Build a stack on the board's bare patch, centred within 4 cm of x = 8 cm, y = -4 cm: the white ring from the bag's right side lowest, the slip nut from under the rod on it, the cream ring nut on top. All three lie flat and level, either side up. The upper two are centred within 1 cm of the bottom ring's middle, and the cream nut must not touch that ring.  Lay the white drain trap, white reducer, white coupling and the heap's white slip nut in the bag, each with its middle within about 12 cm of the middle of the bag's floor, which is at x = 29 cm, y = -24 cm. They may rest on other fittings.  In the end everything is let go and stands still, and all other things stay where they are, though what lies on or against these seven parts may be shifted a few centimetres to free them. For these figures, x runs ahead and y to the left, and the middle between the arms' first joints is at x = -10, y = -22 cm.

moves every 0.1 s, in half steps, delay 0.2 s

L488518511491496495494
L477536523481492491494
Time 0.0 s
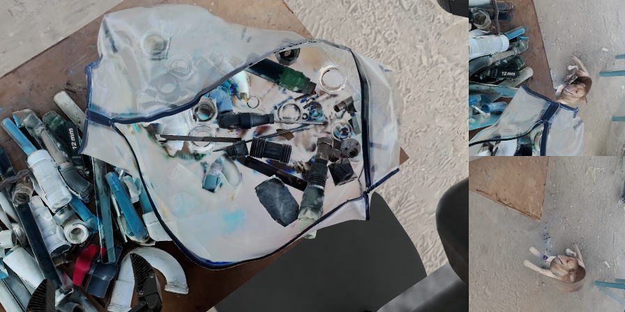C578 R580682363438558553566502575106e641671259 L453681253475558578596503529105e528643147

L471536538481492491487
L468536541481492491490e373568561
L465538542480492490486e376566579
L463540539478492488490
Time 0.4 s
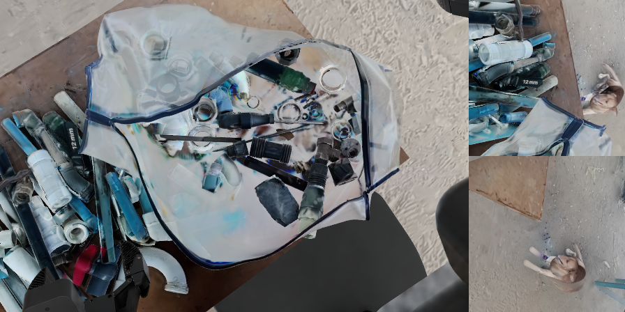C578 R580682363438558553566502575105e641671259 L449690257474570567594501535097e512653153

L464538543480492490487
L464538543480492490490
L461548532474488487487e377472556
L459552533472488486490e389472564
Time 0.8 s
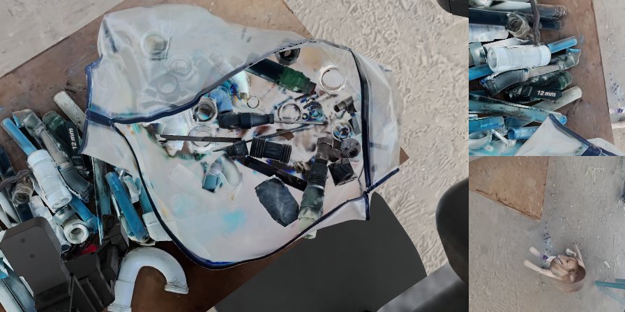C578 R580682363438558553566502575105e641671259 L443698264476581554591499541082e489661169

L472536523482492490494e423470538
L480528520488496492490
L485528516485496492492
L483526519485494492494e443460524
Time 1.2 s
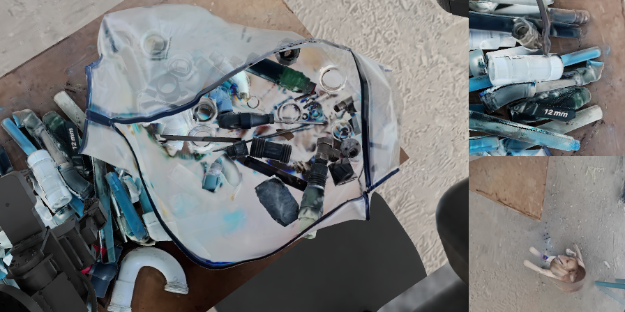C578 R580682363438558553566502575105e641671259 L437707269479589540588499547071e470656177

L487518515491496495500e451454510
L488518505491498498493
L493516507493498496494
L492512509494496497495e471472512
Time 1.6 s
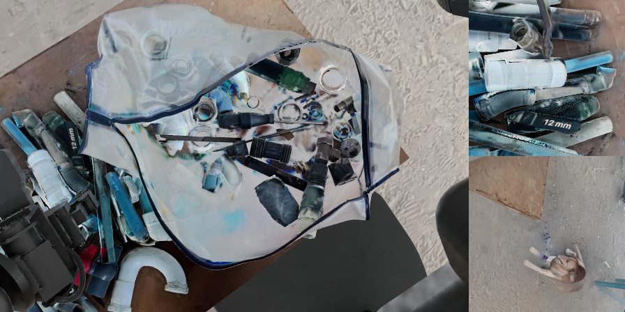C578 R580682363438558553566502575105e641671259 L434711272482593532586499550064e461649182

L492508509496498499500e471466506
L493508502496500499500
L496508504497498497500
L496506504496498499500
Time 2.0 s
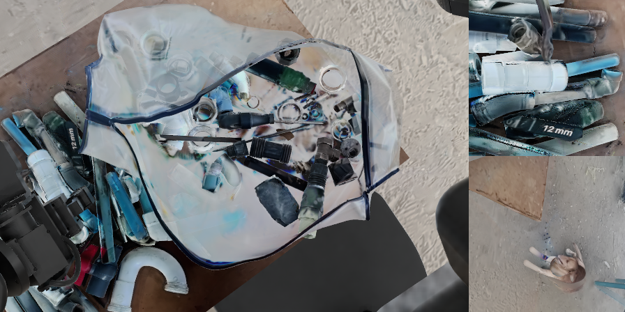C578 R580682363438558553566502575105e641671259 L432714273483595528586500552059e456645184

L497506506496498499500e484484512
L499506504e483480507
L496502502
L500502500
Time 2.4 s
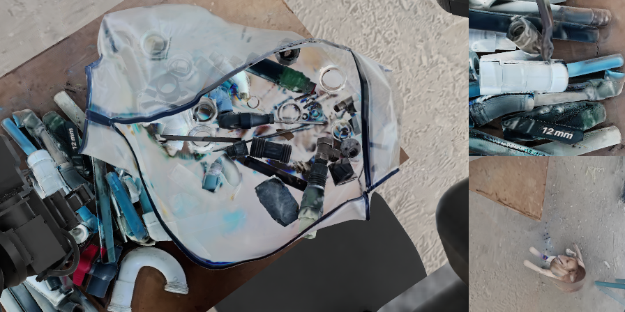C578 R580682363438558553566502575105e641671259 L432715274484595526585500553058e455644186

hold
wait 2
L489516506
L480534514
L480542520
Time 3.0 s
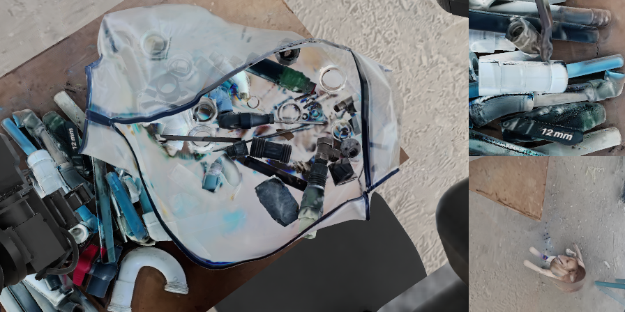C578 R580682363438558553566502575105e641671259 L431716275484595525585500553058e454643187

L481544521
L488538516e496504523
L494532513e494498519
L491528508
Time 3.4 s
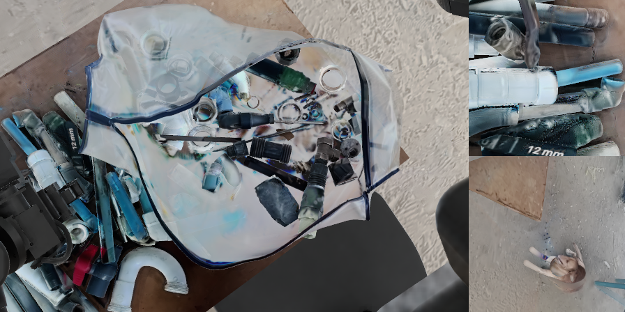C578 R580682363438558553566502575105e641671259 L427724278484595525585500553058e454646192

L492528509
L499516507500500497468
L502504504500500497468
L500498503500500500476
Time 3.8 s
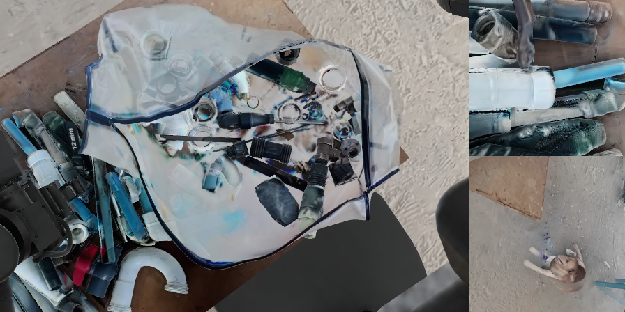C578 R580682363438558553566502575105e641671259 L425730279484595525585500553055e454647194

L503500503500500500486
L503500503500500500486
L504500501500500500486
L507486504
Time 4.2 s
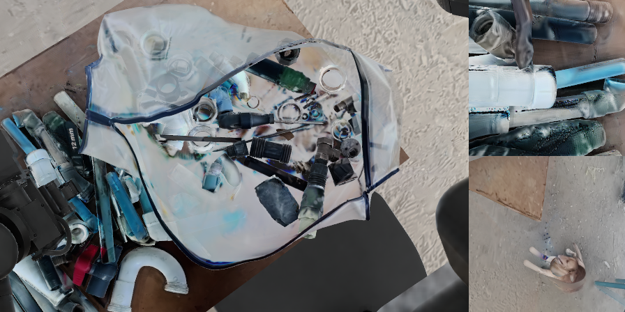C578 R580682363438558553566502575105e641671259 L425730280484596525585500553040e454647195

L515474508
L516458509
L516446509
L512446508
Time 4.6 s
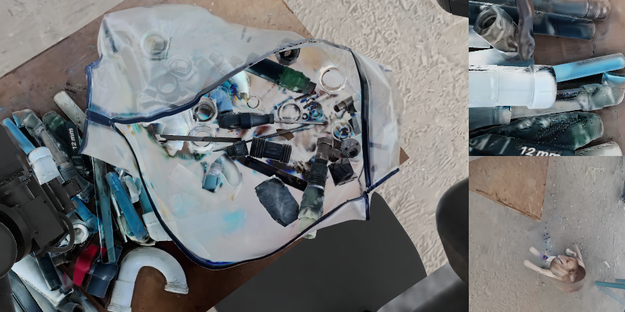C578 R580682363438558553566502575105e641671259 L427727280484596524585500553040e454647195

L507450507
L503472503e488482495
L497490503e491486498
L499498499
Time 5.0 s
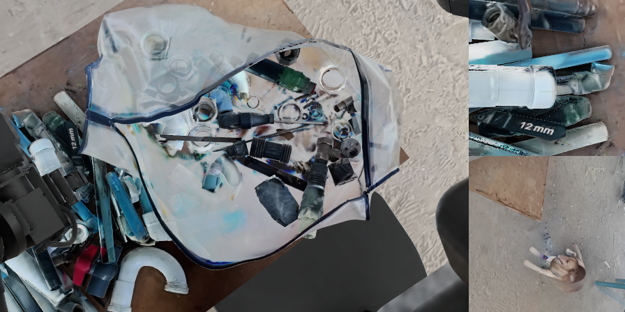C578 R580682363438558553566502575105e641671259 L430717282485596525585500553040e453645194

hold
hold
hold
hold
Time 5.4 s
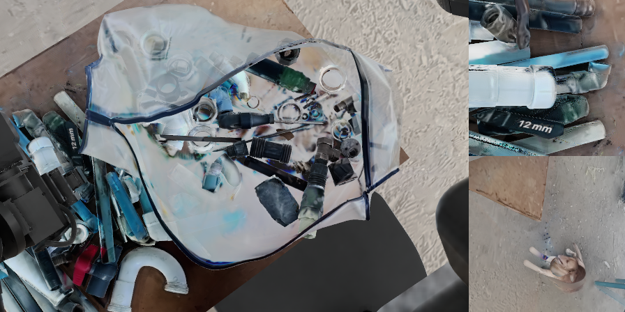C578 R580682363438558553566502575105e641671259 L430717282484596525585500553040e452644194

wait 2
L523500507501512499490
L548502516501524499490
L562502521500532500490
L568502523501534499490
L568500523503536500490e489490512
L568500523503536500490e488484513
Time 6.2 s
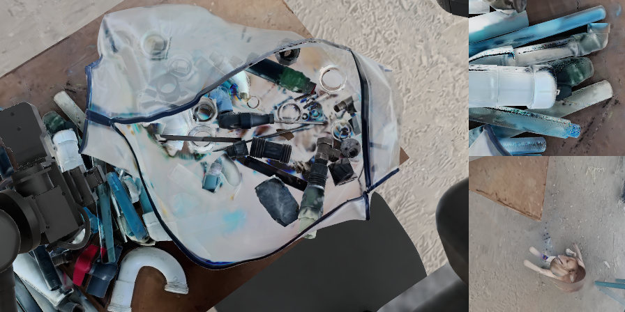C578 R580682363438558553566502575105e641671259 L438717284488596527591500541040e452644195

L565500520501536501490
L565502520500538500490
L568502523500538500490
L568500523503538500490e487484526
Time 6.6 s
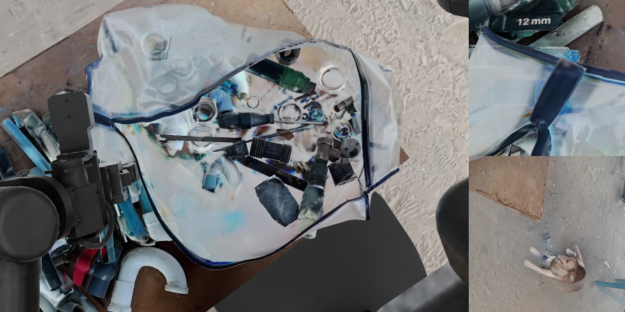C578 R580682363438558553566502575105e641671259 L453717289497595531599499513040e451643198

L569500522503538500490e483478525
L561500519501538501490
L566500522501540501490
L566500522501538501490
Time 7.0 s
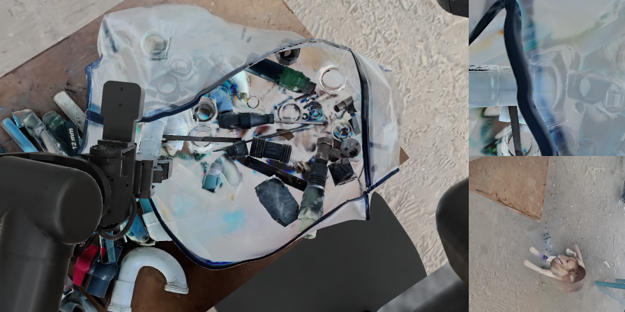C578 R580682363438558553566502575105e641671259 L467718293507595532599498485040e449642204

L568502520501538499490
L565502520503538500490e490478542
L566500522501538501490e491478546
L565500520501540501490
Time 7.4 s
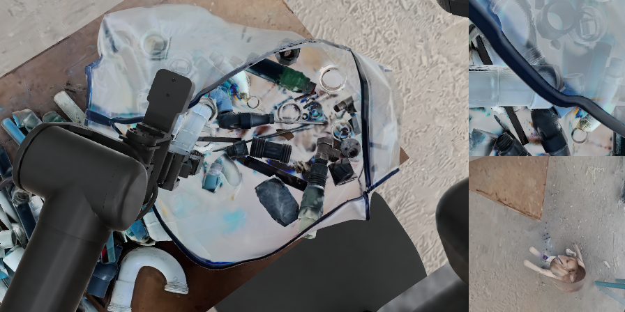C578 R580682363438558553566502575105e641671259 L480718298516594530591498459040e448640211

L566500522503540500490
L566502519501538501490
L568502520501536501490
L566500522503536500490
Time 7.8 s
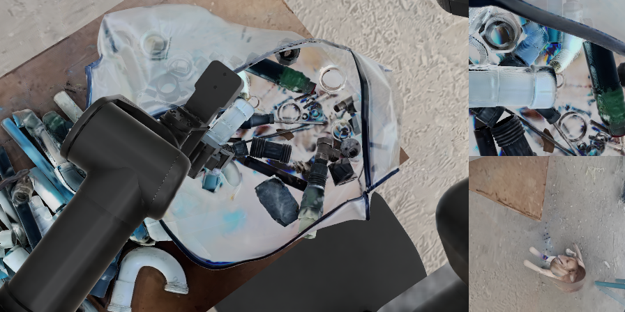C578 R580682363438558553566502575105e641671259 L492718301523594526578498438040e447637219

L565502520501536501490
L562504521501534501490
L564510522500532500490
L559516521501530501490
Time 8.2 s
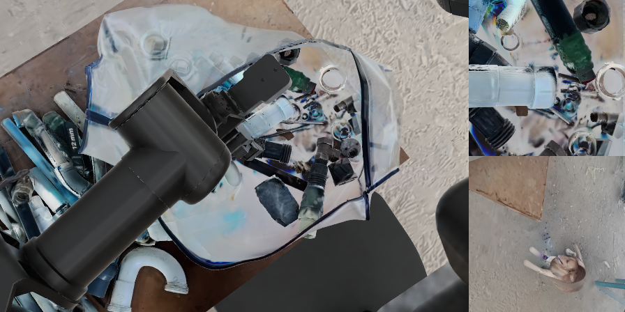C578 R580682363438558553566502575105e641671259 L506719305529594520560499420040e449635230

L551526518501522501490
L539534513500514500490
L526528510500508500490
L517528505
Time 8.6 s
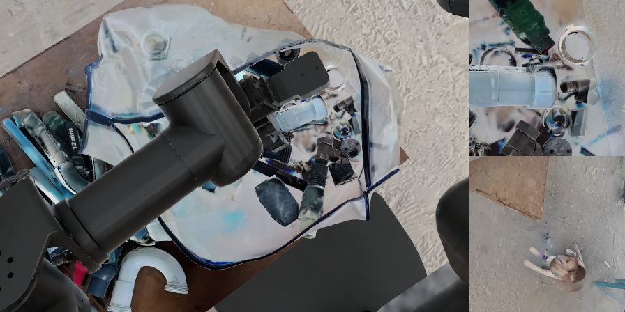C578 R580682363438558553566502575105e641671259 L520722310533593515541500409040e453635241

L511530502
L510528501
L507522501
L506514503
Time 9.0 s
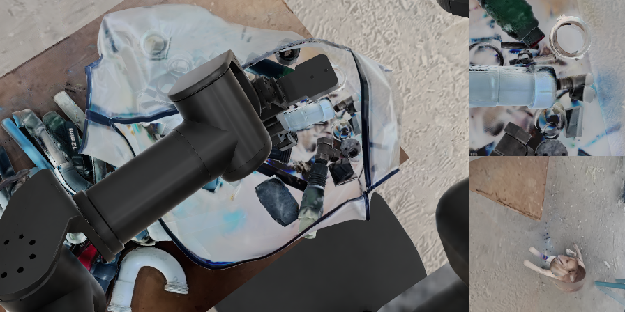C578 R580682363438558553566502575105e641671259 L523728311533593514539500408040e456638244

L503512500
L503512500
L501512499
L501512501
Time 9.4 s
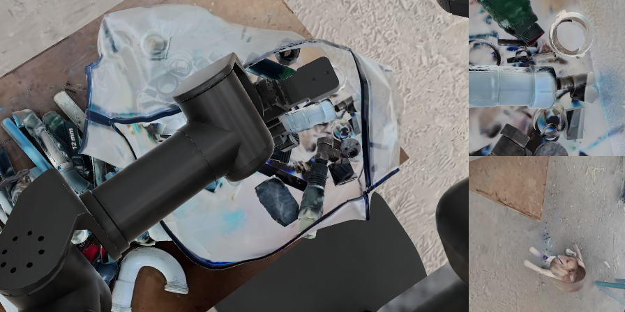C578 R580682363438558553566502575105e641671259 L524731312533593514539500408040e457639244

L501512501e508514497
L503512500e508514497
L503508497
L500504500499500501514
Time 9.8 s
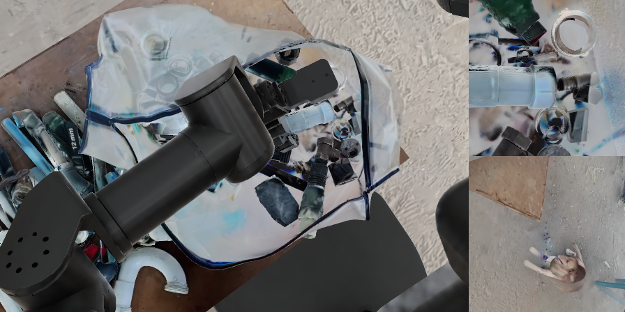C578 R580682363438558553566502575105e641671259 L524733312533593514539500408040e458641244

L500502500500500500508
L500502500500500500506
hold
hold
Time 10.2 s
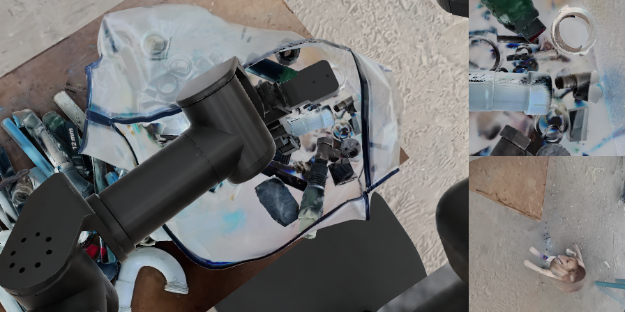C578 R580682363438558553566502575105e641671259 L525733312534593514539500408047e458642244

hold
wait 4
L501476501
L501452501
L514450523
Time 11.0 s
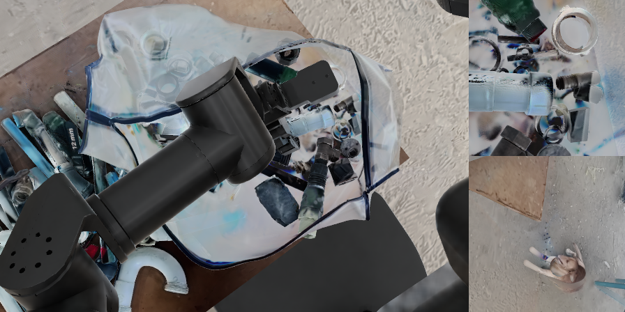C578 R580682363438558553566502575105e641671259 L524733311533593514539500408048e459641244

L525462538503500497500
L538478547504500496507
L535492550503500497507
L538498550501500496509
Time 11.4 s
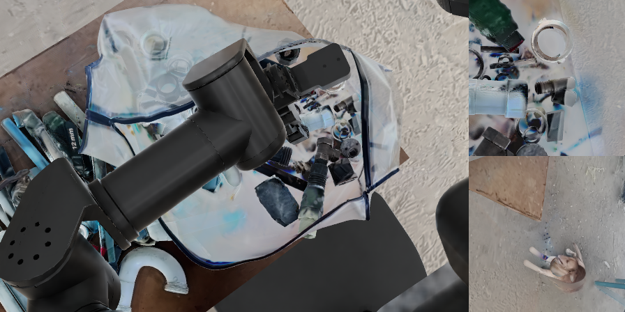C578 R580682363438558553566502575105e641671259 L528725316534593514539500408048e460640248

L538496550501500496506
L522496533
L519498527503500497506e519510512
L519498530503500497505e522512512
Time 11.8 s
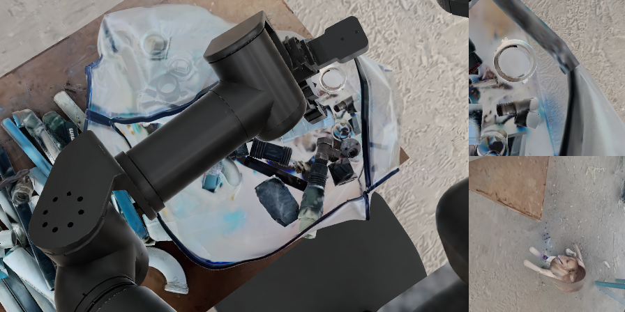C578 R580682363438558553566502575105e641671259 L535725324536592515539499408057e466641255

L528498525
L520498520
L514498518
L511498515
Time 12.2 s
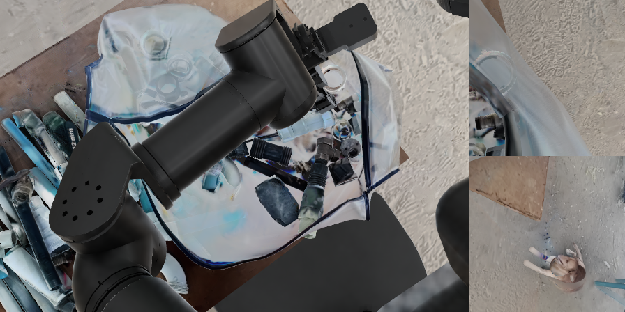C578 R580682363438558553566502575105e641671259 L539725330538591515539500408062e471642258

L511496515503500497500
L508496512
L506498511
L510498509
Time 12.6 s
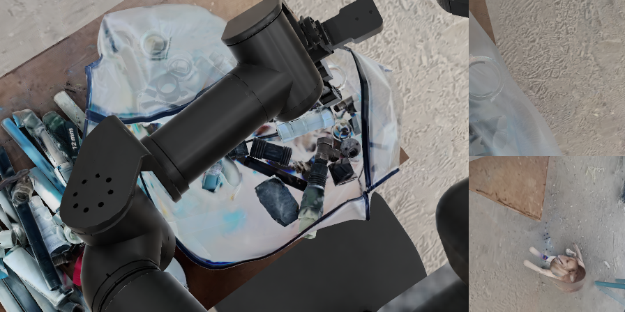C578 R580682363438558553566502575105e641671259 L541725333538591516539500408062e473643259

L510498509
L508498509
L505498507
L502496504
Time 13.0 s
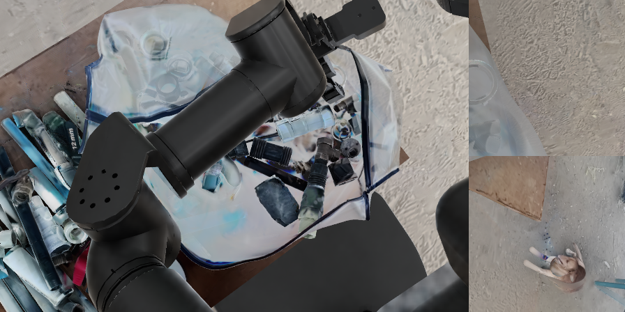C578 R580682363438558553566502575105e641671259 L543725334539591516539500408062e474643260

L500496503
L500496503
L500496503
L502496504
L501498501
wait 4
L509522505
L518544510
L523554504
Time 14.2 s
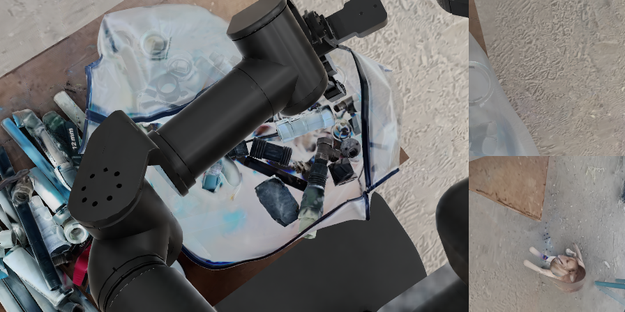C578 R580682363438558553566502575105e641671259 L543725335539591516539500408062e475643261

L520550502
L516542503
L513536501
L508522500500498500473
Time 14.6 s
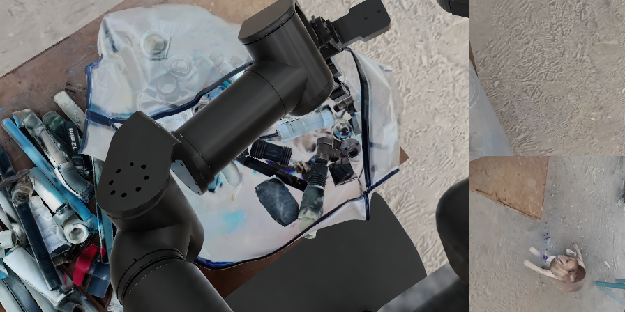C578 R580682363438558553566502575105e641671259 L547734337539591517539500408062e481646262

L503510497500498500473
L501504496499500499480
L500502497499500499489
L500502497499500501489
